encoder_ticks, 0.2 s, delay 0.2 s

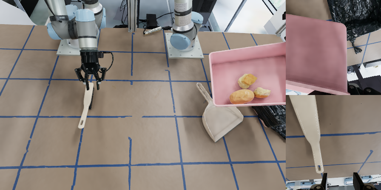R joints 99 -89 144 -191 -93 -172, 474 -181 166, 71 5 -70, 0 100 7, 45. L joints -32 -73 -111 -56 66 -122, 456 647 382, 56 16 -81, 5 97 23, 5. Camera 874 2 792, -50 7 -86, 3 100 6
3170,1034,3682,-123,989,93,45,1687,1214,782,1409,2797,657,5

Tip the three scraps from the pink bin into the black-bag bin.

3170,1034,3682,-123,989,93,45,1804,1087,976,1334,2821,837,0
